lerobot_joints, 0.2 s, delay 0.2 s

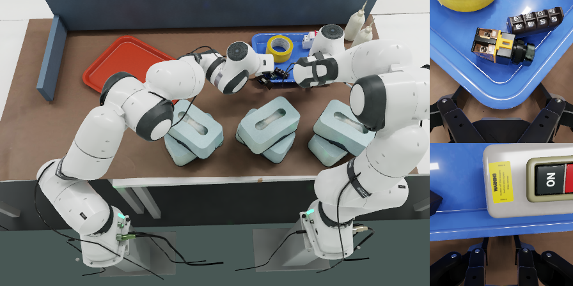R joints -6 4 8 -140 -6 150 12, 514 -390 25, 12 -3 -99, -6 -100 2, 30. L joints -52 44 -1 -86 1 160 0, 554 -202 11, 30 -36 -88, -76 -66 1, 88. Camera -292 11 1175, 43 -1 -90, -2 -100 0
{"right_j1.pos": -6.1, "right_j2.pos": 4.3, "right_j3.pos": 7.7, "right_j4.pos": -139.6, "right_j5.pos": -5.8, "right_j6.pos": 150.4, "right_j7.pos": 12.0, "right_grip.pos": 34, "left_j1.pos": -51.9, "left_j2.pos": 43.6, "left_j3.pos": -0.9, "left_j4.pos": -86.3, "left_j5.pos": 1.4, "left_j6.pos": 159.7, "left_j7.pos": -0.1, "left_grip.pos": 100}

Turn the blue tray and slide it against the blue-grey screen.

{"right_j1.pos": -9.4, "right_j2.pos": 9.9, "right_j3.pos": 6.7, "right_j4.pos": -131.8, "right_j5.pos": -2.1, "right_j6.pos": 147.9, "right_j7.pos": 0.1, "right_grip.pos": 34, "left_j1.pos": -56.4, "left_j2.pos": 54.5, "left_j3.pos": 3.7, "left_j4.pos": -69.9, "left_j5.pos": 1.9, "left_j6.pos": 156.9, "left_j7.pos": -7.6, "left_grip.pos": 100}
